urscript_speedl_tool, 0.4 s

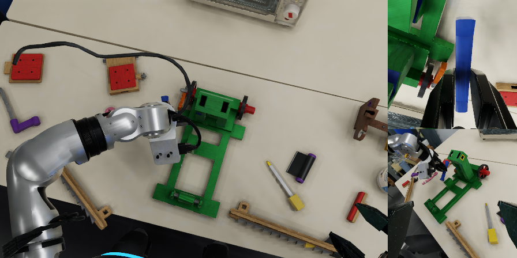R 241 590 8, -67 25 70, 71 46 53, 81. L -56 748 227, 7 95 31, -99 10 -10, 13. Camera 808, 0 97 26, 100 0 0

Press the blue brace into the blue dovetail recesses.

speedl(in_tool([0.000, 0.000, 0.000, 0.00, 0.00, 0.00]), a=5) # right
rq_move(0) # right
speedl(in_tool([0.010, -0.037, 0.004, 0.11, -0.31, 0.59]), a=5) # left
rq_move(255) # left
